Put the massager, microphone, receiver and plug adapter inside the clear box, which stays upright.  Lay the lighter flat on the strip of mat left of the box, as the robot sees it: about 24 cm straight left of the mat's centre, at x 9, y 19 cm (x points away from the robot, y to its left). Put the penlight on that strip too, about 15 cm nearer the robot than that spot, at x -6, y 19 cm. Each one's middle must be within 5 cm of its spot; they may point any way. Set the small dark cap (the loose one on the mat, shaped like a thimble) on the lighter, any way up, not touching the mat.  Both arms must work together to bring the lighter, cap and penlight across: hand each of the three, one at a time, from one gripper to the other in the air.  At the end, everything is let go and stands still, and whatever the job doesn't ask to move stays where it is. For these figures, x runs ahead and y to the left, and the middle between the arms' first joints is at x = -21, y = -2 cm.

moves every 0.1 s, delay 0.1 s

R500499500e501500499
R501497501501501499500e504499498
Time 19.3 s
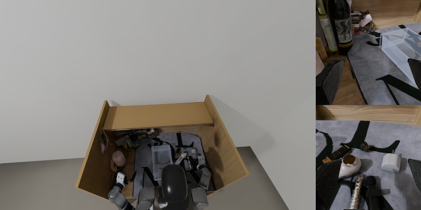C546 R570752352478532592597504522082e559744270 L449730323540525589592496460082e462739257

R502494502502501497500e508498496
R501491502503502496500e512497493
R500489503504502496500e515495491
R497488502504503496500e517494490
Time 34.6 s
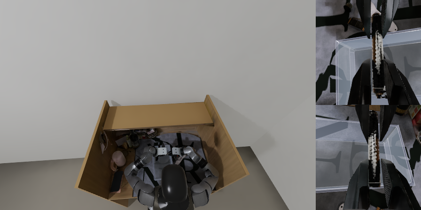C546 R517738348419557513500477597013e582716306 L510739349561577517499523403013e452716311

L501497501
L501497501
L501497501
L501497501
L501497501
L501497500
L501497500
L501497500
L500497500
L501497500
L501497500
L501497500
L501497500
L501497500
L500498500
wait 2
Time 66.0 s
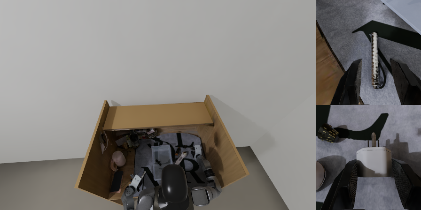C546 R576765367497566575600497506039e584727289 L462761313532568566584511448035e462722238

R501492500
R502498500
R503500499
R503500499
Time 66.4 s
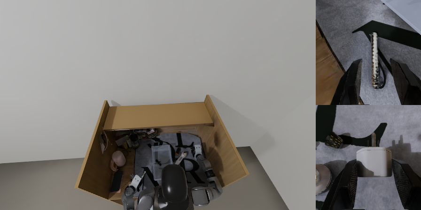C546 R576763367497565576600497506039e585727288 L462761313532568566584511448035e462722238

R503500499
R503500499
R503500499
hold
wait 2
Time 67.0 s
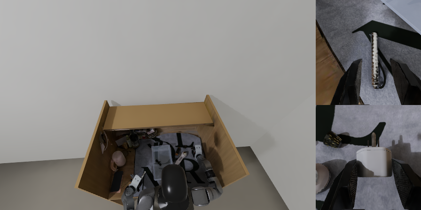C546 R577763366498565576600496506039e585727289 L462761313532568566584511448035e462722238

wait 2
R486493501499496500490
R473486502499492500490
R473488501498492500490
R470491498498491499490
R466492497497490499490
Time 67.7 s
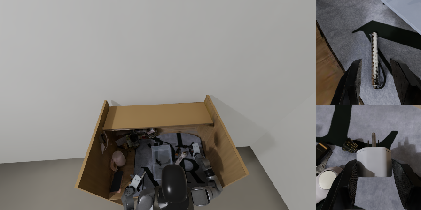C546 R569758367492566575599496514039e585726291 L462761313532568566584511448035e462722238

R458489498497488499490
R470494498497492500490
R469496496497492499490
R466494497498491499490
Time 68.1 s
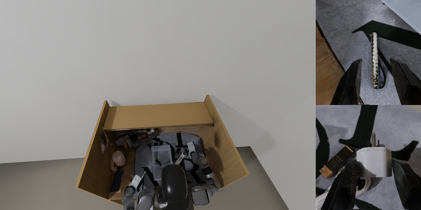C546 R558755367485567573597496524039e582726296 L462761313532568566584511448035e462722238

R457489498498488499490
R470494497498491499490
R470496496497491499490
R466494496497490499490
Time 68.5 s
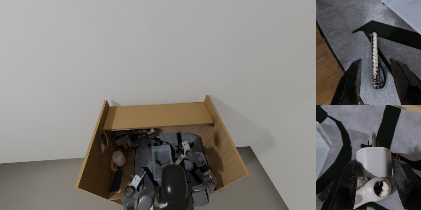C546 R547752367478568570594496534039e579726301 L462761313532568566584511448035e462722238

R457491496497488499490
R472497495497492498490
R472500494497492498490
R467499493497491498490
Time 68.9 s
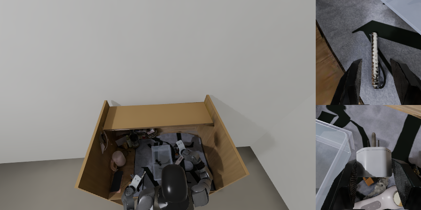C546 R535749367471569566590496544039e573725307 L462761313532568566584511448035e462722238

R456496493497488498490
R471499494497491498490
R472505493497492497490e489494511
R467510492496491497490
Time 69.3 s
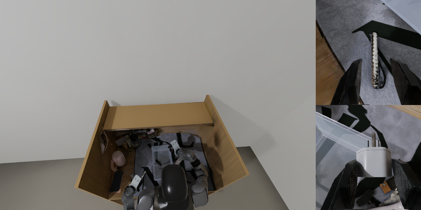C546 R524748365465572560584496554039e568725311 L462761313532568566584511448035e462722238

R457510491496490498490
R470508493497493498490
R475514496498494497490
R473520498498494497490
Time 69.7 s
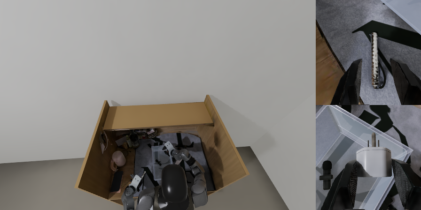C546 R513751363461575554579497561039e562724314 L462761313532568566584511448035e462722238

R466525497497492497490
R476518498498494497490
R483520501499496496490
R484521500499495497490
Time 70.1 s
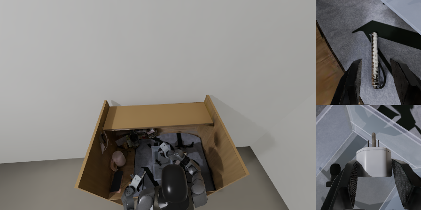C546 R504759362459578548575499566039e556724315 L462761313532568566584511448035e462722238

R484523501499495497490
R486519501499495498490
R489515502500496498490
R492509501500497498490
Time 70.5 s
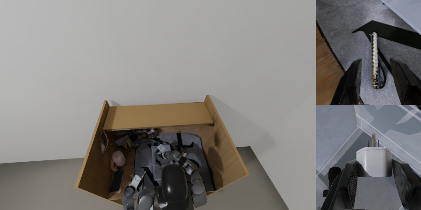C546 R500766361458580543572500570039e553724316 L462761313532568566584511448035e462722238

R493507501501497499490
R494506501501497499490
R494507501501497499490
R495507501501497499490
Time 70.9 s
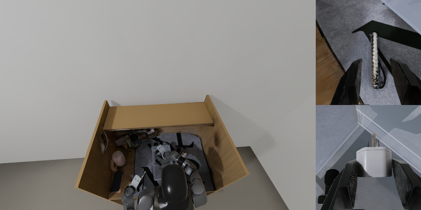C546 R499770362458581541571501570039e551724316 L462761313532568566584511448035e462722238

R494506501501497499490
R494505501501496499490
R496503501501497498490
R495500500502497499515
